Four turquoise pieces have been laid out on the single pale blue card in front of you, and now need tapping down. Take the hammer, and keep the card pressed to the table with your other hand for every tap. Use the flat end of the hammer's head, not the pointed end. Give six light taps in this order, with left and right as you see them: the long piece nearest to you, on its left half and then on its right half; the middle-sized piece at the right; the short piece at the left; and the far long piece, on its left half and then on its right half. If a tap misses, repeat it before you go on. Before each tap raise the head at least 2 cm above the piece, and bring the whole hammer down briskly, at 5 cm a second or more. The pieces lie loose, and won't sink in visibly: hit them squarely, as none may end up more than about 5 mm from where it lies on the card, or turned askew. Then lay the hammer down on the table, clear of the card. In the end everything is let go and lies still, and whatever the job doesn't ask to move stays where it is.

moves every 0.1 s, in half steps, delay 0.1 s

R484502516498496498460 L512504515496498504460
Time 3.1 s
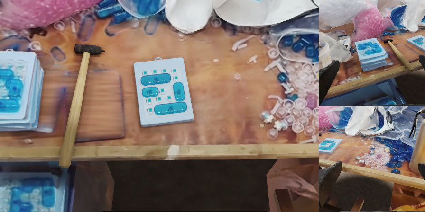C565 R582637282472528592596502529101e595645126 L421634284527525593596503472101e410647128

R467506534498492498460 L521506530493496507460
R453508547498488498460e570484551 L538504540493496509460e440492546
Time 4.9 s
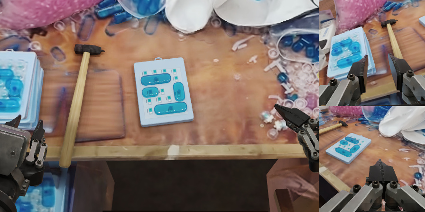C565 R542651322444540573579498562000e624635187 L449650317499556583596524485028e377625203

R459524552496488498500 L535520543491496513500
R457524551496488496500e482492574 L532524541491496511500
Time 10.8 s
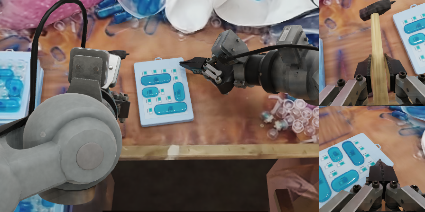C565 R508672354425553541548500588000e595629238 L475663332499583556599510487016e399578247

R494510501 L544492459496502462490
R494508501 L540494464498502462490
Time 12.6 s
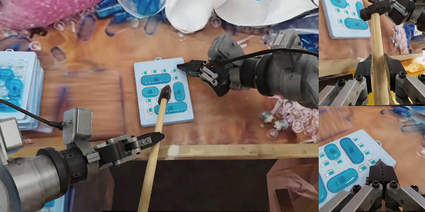C565 R507675354425553541548500588000e593630238 L499665313576548544558419489016e376601221

L495498509498498480490
L495498507498498484490
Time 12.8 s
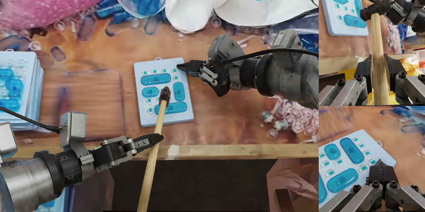C565 R507675354425553541548500588000e593630238 L499665313580542543550414490016e376603220

L496496504499500492490
L496496504
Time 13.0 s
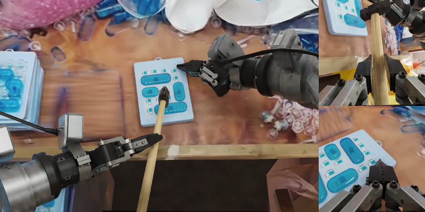C565 R507675354425553541548500588000e593630238 L499665313582539542546412491016e376604219

L499494506
L499492506
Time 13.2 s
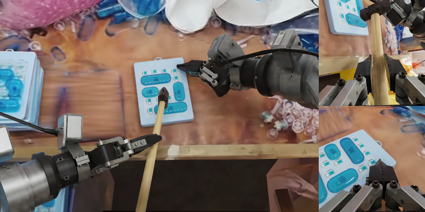C565 R507675354425553541548500588000e593630238 L498666313582539542546412492016e376604219

L498492504
L500494502
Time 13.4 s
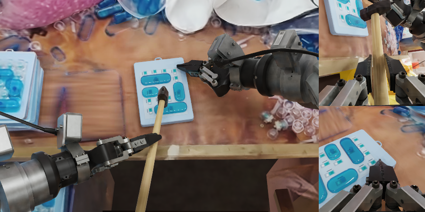C565 R507675354425553541548500588000e593630238 L498665313582539542546412492016e376604219

L500496502
hold
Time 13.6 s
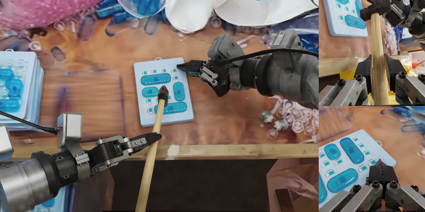C565 R507675354425553541548500588000e593630238 L498665313582539543546412491016e376604219

hold
hold
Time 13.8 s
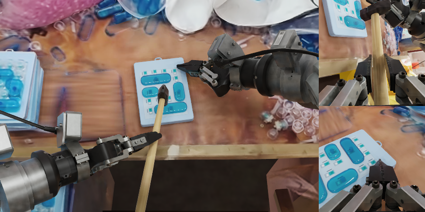C565 R507675354425553541548500588000e593630238 L498664313582538543546412491016e376604219

hold
R500504500 L500494500502500500490
R500508500 L500486502504500498490
R500508502 L500518498
R502506502 L497554494
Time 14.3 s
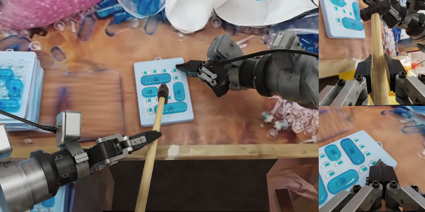C565 R506675354425552541548500588000e593630238 L498663314582537543545411490016e376604219

R504506500 L497568488
R506506499 L501514494
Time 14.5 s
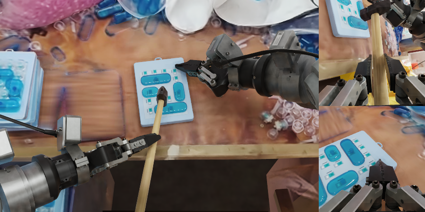C565 R506675354425552541548500588000e593630238 L498669313582536544545411489016e376606219

R506506499 L504458504
R504506500 L531450509496502500490e507502509
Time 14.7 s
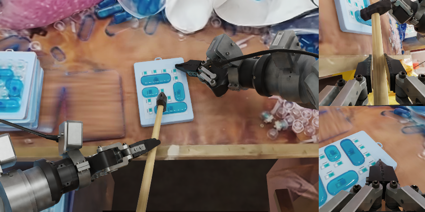C565 R506675354425552541548500588000e593630238 L498669313582537543546412490016e377606219

R504506500 L558458512494504501490e523514528
R504506500 L548508499494506499490
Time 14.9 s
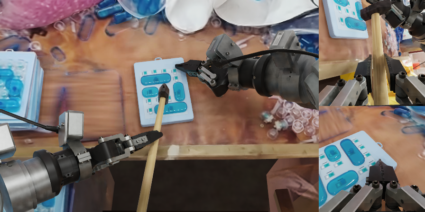C565 R506675354425552541548500588000e593630238 L501664314582539542546412492016e377606220

R504506500 L517552492
R504506500 L493572495
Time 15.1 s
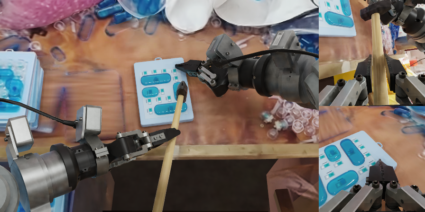C565 R506675354425552541548500588000e593630238 L505665314583538540545411491016e379608223

R504506500 L500516496
R504506500 L504458502e495500492
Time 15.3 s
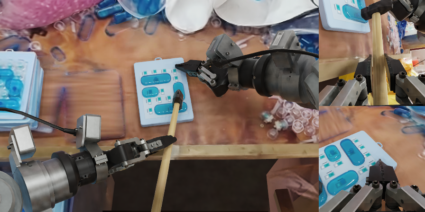C565 R506675354425552541548500588000e593630238 L505670314583539540546411492016e380609223

R504506500 L505452532e507502509
R504506500 L508462559500502498490
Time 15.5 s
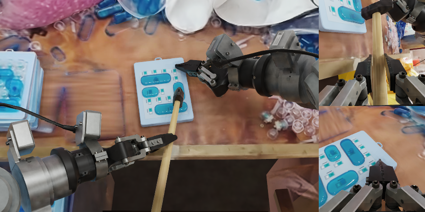C565 R506675354425552541548500588000e593630238 L505666315583540540546412492016e380609223

R504506500 L504486554
R504506500 L499520528
